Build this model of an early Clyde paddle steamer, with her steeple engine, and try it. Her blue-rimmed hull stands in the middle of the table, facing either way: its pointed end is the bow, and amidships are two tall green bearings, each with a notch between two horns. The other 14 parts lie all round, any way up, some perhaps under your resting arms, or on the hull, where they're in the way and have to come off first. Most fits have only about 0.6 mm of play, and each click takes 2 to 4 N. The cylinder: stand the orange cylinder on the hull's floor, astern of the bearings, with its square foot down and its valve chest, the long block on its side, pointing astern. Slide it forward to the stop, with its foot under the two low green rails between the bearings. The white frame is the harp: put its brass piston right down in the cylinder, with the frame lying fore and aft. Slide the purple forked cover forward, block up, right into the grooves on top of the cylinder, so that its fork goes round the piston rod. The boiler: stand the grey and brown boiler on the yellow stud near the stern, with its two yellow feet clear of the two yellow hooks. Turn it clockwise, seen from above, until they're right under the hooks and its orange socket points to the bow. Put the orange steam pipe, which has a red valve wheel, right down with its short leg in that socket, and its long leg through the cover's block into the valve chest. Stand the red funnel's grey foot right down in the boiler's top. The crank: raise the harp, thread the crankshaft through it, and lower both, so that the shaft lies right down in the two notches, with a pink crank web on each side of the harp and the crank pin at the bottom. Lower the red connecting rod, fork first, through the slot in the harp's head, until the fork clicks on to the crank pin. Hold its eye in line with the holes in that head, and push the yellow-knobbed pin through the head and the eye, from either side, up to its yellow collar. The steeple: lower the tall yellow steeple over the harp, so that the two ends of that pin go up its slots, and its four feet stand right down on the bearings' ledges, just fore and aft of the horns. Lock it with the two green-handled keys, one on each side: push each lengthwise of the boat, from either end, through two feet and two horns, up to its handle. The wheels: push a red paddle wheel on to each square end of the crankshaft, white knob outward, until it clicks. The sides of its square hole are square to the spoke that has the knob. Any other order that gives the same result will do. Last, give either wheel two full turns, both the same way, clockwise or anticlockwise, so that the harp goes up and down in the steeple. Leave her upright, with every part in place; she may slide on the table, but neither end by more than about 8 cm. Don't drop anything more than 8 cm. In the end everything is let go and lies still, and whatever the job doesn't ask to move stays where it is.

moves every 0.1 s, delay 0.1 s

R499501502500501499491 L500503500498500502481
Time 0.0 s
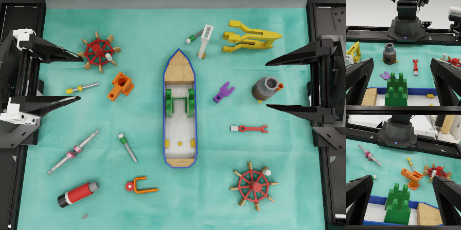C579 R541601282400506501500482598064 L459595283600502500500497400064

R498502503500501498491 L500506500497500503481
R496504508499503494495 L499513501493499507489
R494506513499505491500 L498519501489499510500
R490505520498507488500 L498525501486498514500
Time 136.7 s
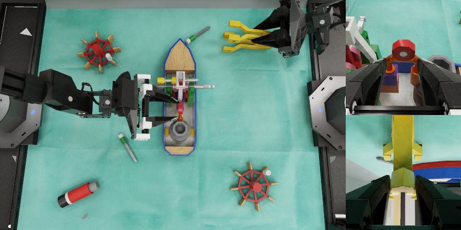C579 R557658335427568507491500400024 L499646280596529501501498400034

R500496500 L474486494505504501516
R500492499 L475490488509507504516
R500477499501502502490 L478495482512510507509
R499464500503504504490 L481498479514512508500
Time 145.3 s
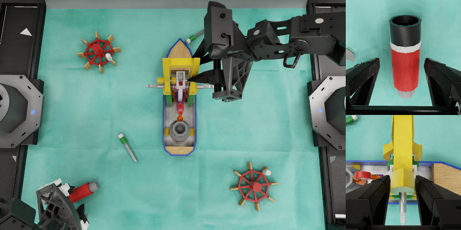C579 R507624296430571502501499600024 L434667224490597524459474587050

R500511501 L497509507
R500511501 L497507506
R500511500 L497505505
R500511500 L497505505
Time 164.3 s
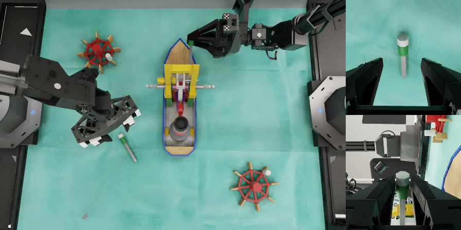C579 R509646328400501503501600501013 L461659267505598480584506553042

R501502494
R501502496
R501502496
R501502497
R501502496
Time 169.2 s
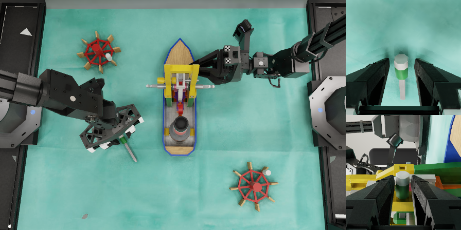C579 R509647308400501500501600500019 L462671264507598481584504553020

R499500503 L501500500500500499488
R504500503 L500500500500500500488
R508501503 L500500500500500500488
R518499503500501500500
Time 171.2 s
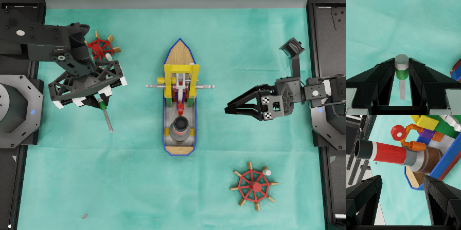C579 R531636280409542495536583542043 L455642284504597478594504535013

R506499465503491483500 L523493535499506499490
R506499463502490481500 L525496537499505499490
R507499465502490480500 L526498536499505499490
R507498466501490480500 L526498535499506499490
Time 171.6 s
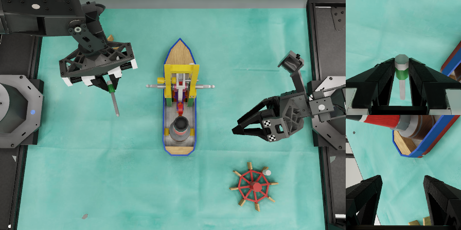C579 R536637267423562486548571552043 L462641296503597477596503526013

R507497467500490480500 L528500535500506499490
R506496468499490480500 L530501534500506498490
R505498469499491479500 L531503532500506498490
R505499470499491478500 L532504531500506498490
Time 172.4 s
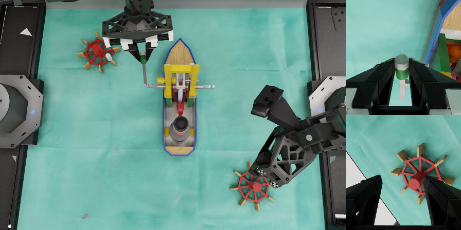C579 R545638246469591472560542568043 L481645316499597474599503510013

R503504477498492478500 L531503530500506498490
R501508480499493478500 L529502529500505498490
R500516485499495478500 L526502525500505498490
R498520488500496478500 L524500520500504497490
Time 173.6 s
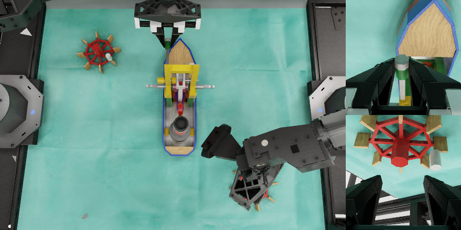C579 R550653236532590471560504580043 L494649325497596473600503499013

R493503499499502495500 L504494499
R493504500499502495500 L504494499
R494505499499501494500 L504494500
R493503499499502496500 L503494500
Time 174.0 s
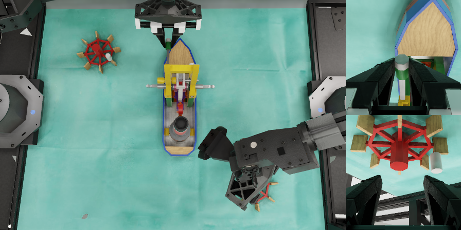C579 R550656235538588471560500580043 L495649325497596473600503499013

R493501500499502498500 L503494500
R493499500 L503494500
R493499500 L503495501
R493499500 L503495500
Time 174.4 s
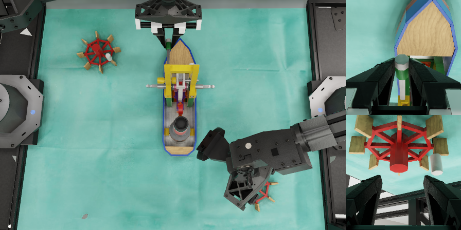C579 R550656235539587471559500580043 L495649325497596473600503499013

R493499500 L502495500
R495499501 L501496501
R498499501 L502496501
L501498501
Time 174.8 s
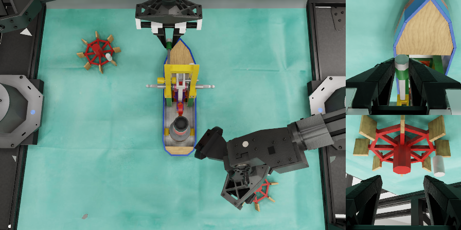C579 R549656235539587470561500579043 L495648325498596474600502499013

L501498500
hold
hold
hold
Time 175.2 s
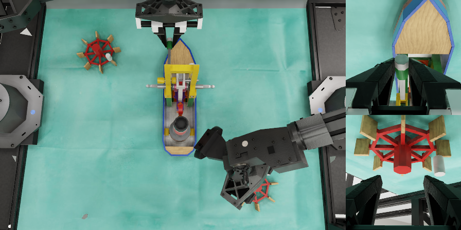C579 R549656235539587470561500579043 L495648325498597474600501499013

hold
R501504498
R503507497 L499500500
R507515494 L498500499499499501490
R512522492500500499500 L498499498
R515525491 L497500497
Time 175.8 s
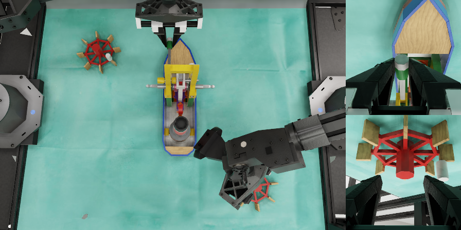C579 R549660234538587469563501578043 L495648325498597474600502500013

R515523491 L498500496499499502490
R512516494 L498502493
R510510497 L499502492499501502490
R508505499 L500502491
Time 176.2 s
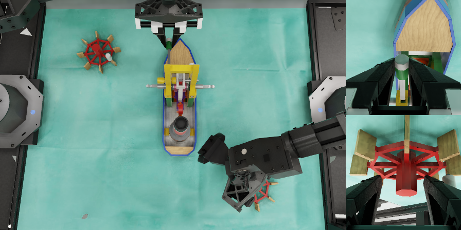C579 R551665232538587469563500578043 L495647324498596474600503501013

R507504500 L500502490
R507503500 L499503489
R506503500 L498503488
R507502500 L498503484
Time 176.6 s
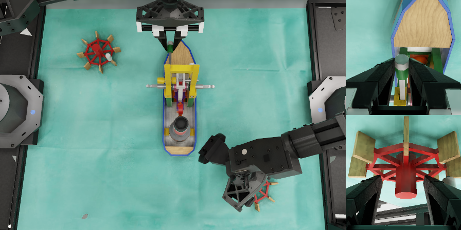C579 R552666232538587469563500578043 L496647322498597474600503501013

R506502500 L498503480
R504501500 L499502476
R503501499 L499502474
L499502476
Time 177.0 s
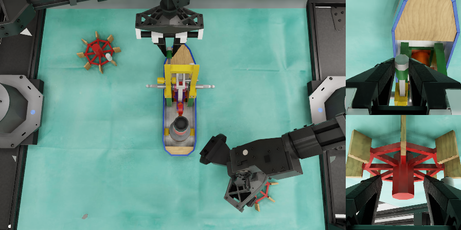C579 R553666232539587469562500579043 L495647316497597474600503500013

L499502479
L499502483
L499502485
L499502485
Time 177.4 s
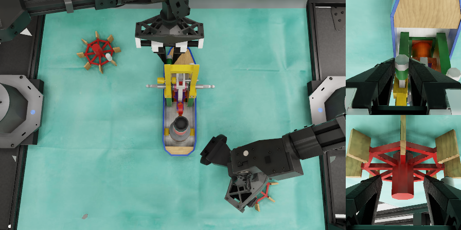C579 R553666232539587470561500579043 L495647312497597474600503500013

L499502485
L499502484
L499502482
L500502481498502501490
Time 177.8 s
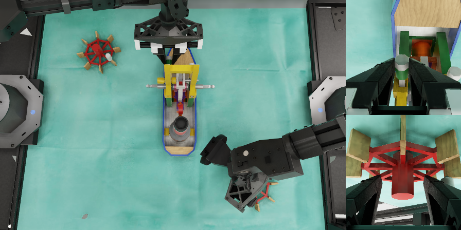C579 R553666232539587469561500579043 L495647312498597475600503502013

L500502482498503501490
L500502482498503501490
L500502481498503501490
L500502482498503501490
L500502482498503502490
L501502484498503501490
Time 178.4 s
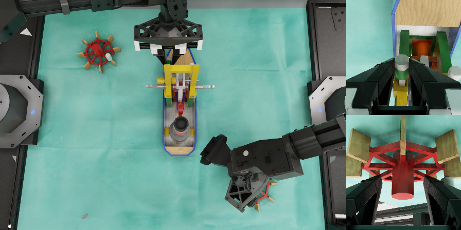C579 R553666232539587469561500579043 L495647310498597474600503501013

L500501494
hold
hold
R500499500500500500466 L500500502500499500514
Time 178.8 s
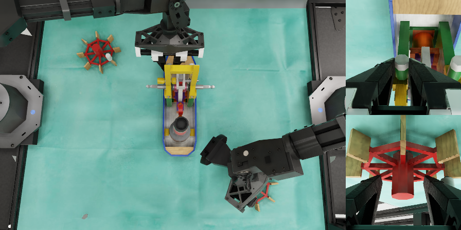C579 R553666232540587469561500579043 L495647307496596473600504499013

R500499500500500500466 L500500502500500500512
R500500500500500500479 L500500502501500500509
R500500501500500500489 L499501508
R500500501500500500489 L498498513
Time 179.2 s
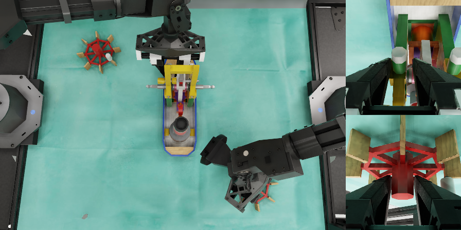C579 R553666232540587469561500579021 L496647304496596472600503498024

R500500500501500500489 L498493514
L497484516
L497475519502500499500
L489475524502502499521
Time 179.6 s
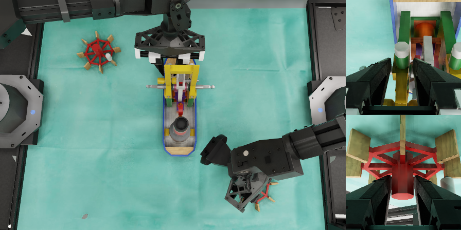C579 R553666232540587469561500579021 L495643305495596472600504497024

L482479528502504499521
L473488529502506499511
L465496528502507500500
L461502528502508500500
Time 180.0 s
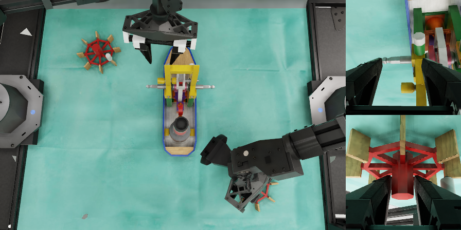C579 R553666232540587470562500579021 L487637310494596473599502487044

L460503527501508500500
L461503526501508500500
L460504526502508501500
L460504525502508501500
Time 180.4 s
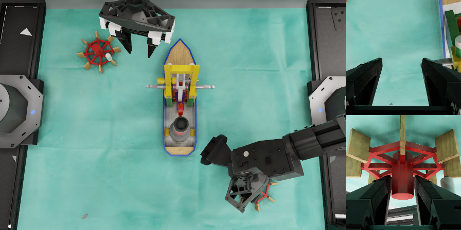C579 R553666232540587470561499579021 L475637316492596474596501474044

L460504525501509501500
L461507525501509501500
L462511524501508501500
L464518522501508501500
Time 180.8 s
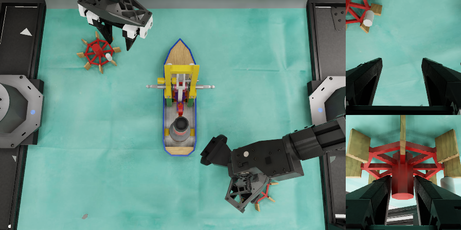C579 R553666232540587470561499579021 L463638321489596475592500460044

L466524521501508501500
L469527519501508502500
L472526518501507502500
L477522516501505502500
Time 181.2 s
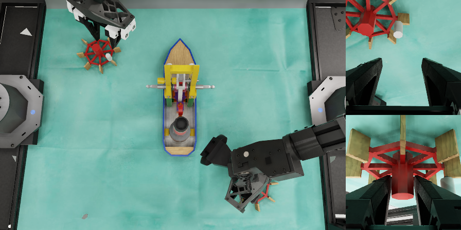C579 R553666232540587470561499579021 L454645325487596477586499449044

L480519514501504502500
L482516512501503502500
L484514512501502501500
L486512511500501501500
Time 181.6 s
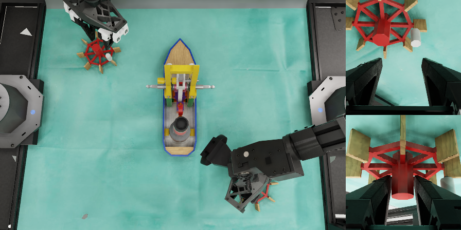C579 R553666232540587470561499579021 L449649327486597478583500444044

L487511511500501502500
L488510510
L488511510501501502500
L488512510
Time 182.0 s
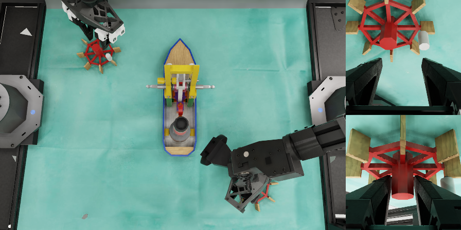C579 R553666232540587470561499579021 L448651328486597479582499442044

L488512509500501502500
L490509508
L491508507
L492507507
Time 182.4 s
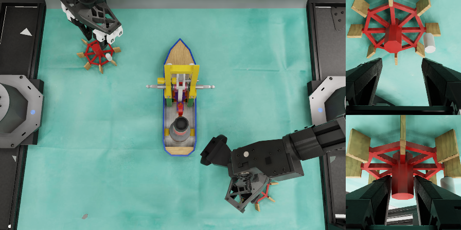C579 R553666232540587470561499579021 L446652329486597479580499441044

L493507507
L493507507
L494507505
L496505503
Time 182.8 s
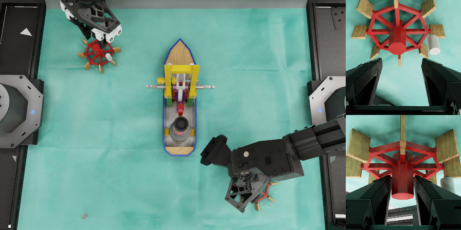C579 R553666232540587470561499579021 L445653330485597480581500441044

L498503501
hold
hold
hold
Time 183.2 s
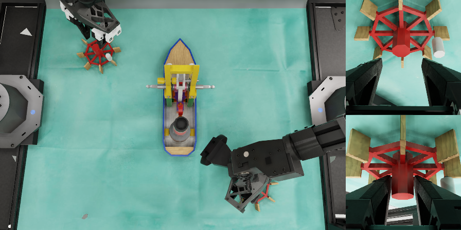C579 R553666232540587470561499579021 L445654330484596479581501441044

hold
L500503500
L499507499
L498514497
L497517496
L497517496
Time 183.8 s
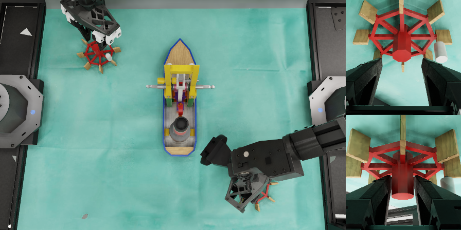C579 R553666232540587470561499579021 L444657330484597479581501442044

L498512497
L499510497
L500509497
L500509497
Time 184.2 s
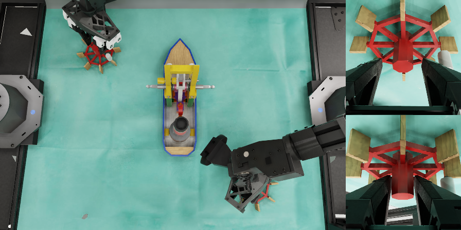C579 R553666232540587470561499579021 L443661329484597479581501442044

L500508496
L500508496
L500507497
L500506497
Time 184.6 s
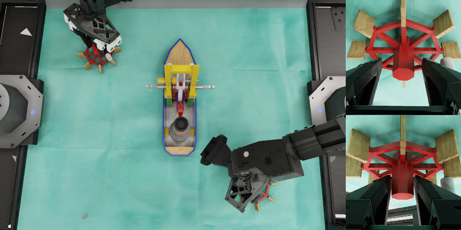C579 R553666232540587470561499579021 L442664329484597480581501442044

L500503497
L501501497
L501500497
L501500498
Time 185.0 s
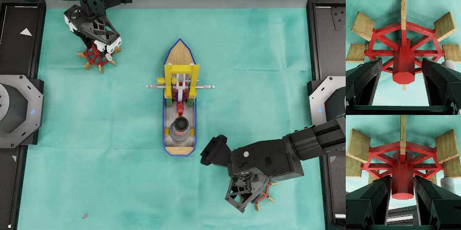C579 R553666232540587470561499579021 L442665329484597479581501442044

L501500498
L501500498
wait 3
R500495501 L501500499500501500465
R499491500 L501500499500500500465
R499478504500500502490 L500500500500500500479
R497467508501499505490 L500500500500500500489
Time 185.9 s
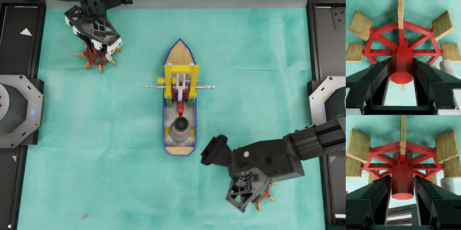C579 R554664232540587471561499580021 L443665328484596479581501441022

R495461515502498510490 L500500500500500500489
R494461520503497512490 L500500500500500500489
R495467520503497511490
R498470522504497511490 L500496500
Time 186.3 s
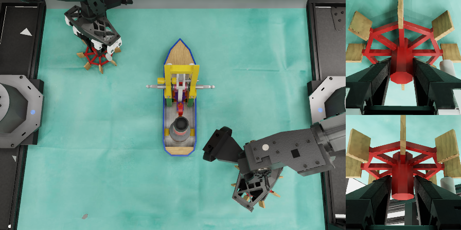C579 R551651238530592475557504582021 L443665328484596479581501441022

R498469524505497511490 L500493500
R498471524505497511490 L500492500
R498471527505496513490 L503478500500499497490
R497469529506495516490 L505466499500498493490
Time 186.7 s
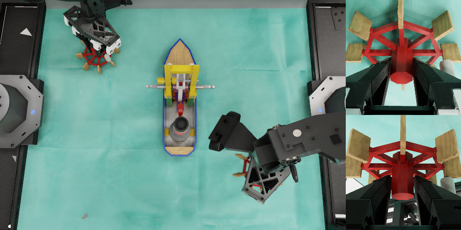C579 R550640245517597481552508585021 L442663327483596478581501441022

R496477530507495518490 L509462496498496487490
R496486528508494519490 L511465494497494483490
R495495525508493520490 L511477492495492481490
R496500525508493520490 L511488489494492479490
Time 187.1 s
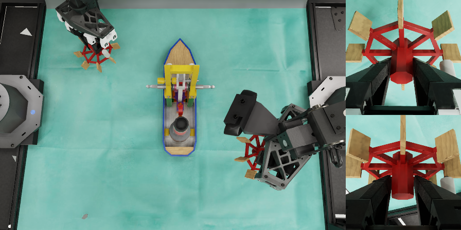C579 R548632255494599490544512589021 L445653324500596473582484445022

R495502524508493520490 L512494488494492478490
R495503524508494520490 L512495488494491478490
R495503524508494521490 L512496488494490478490
R494503524508493521490 L512496487493490479490
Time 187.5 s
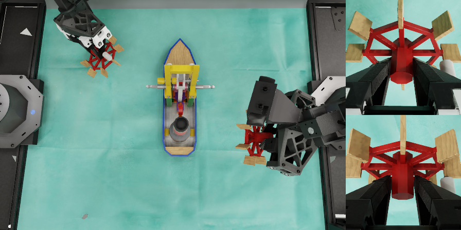C579 R546632263470595497533514593021 L449652318527590465578458454022

R494502524509493520490 L512496488493490479490
R494503524509493520490 L512496488493491478490
R494503524508493520490 L512496488493490478490
R495504524508493520490 L512496488492490479490
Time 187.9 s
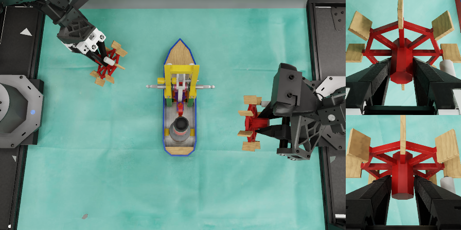C579 R545631270449586501523512597021 L452652313549578461569438463022

R494508525508494518490 L512496488492490479490
R495513524508494517490 L512497488492490479490
R494520525507495514490 L511499488491490480490
R493525525506496512490 L511499488490491480490
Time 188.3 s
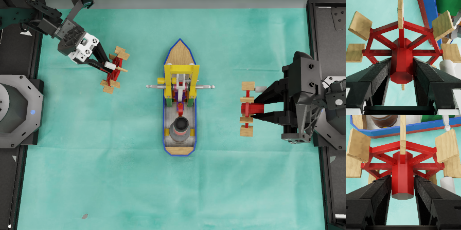C579 R542634279429570503511507599021 L457651307573556461551417475022

R493526528505499510490 L511498488490491479490
R494524529505501510490 L511498488490491479490
R498524521503498508490 L510497488491490479490
R501524512501495506490 L510497487491491479490
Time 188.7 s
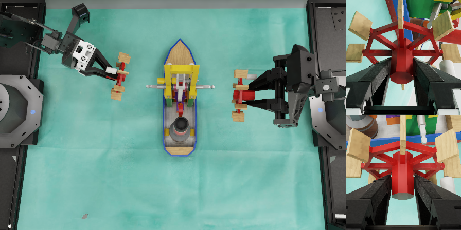C579 R540640289420559507510502599021 L461651303588532465529405488022

R501526510502493506490 L511497485491492480490
R500525512502494506490 L510497485492493482490
R500518509501497504490 L506498490494495488490
R498516507500499503490 L506498491495497491490
